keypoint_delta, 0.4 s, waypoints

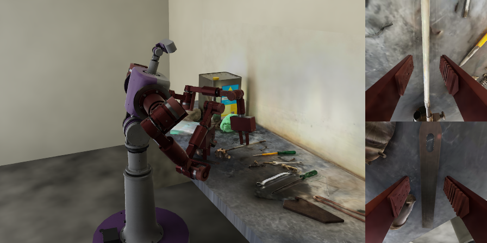R 134 816 1682, 1 100 2, -39 3 -92, 47. L 374 804 1838, 13 98 -16, 61 -21 -76, 37. Base. Head 1 64. Camera 852, 0 34 94, 100 0 0

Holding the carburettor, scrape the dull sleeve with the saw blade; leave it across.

R499507500498501495502500503 L500505499498501503504500496 B500500500 E500500
